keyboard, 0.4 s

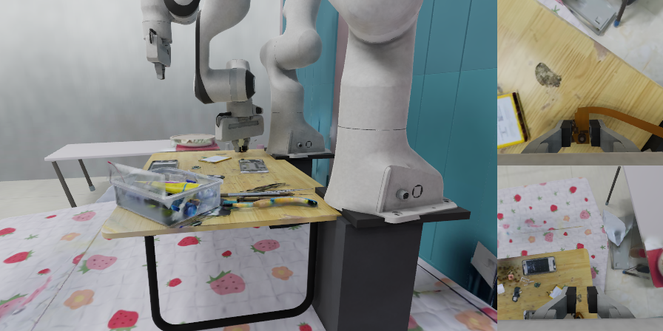R -289 -67 1005, 1 100 0, -8 0 100, 12. L -25 175 999, 4 100 0, 70 -3 71, 19. Camera 198, 0 23 97, 100 0 0

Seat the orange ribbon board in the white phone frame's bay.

R> z3 L> d6 r17 s40 q11 x3
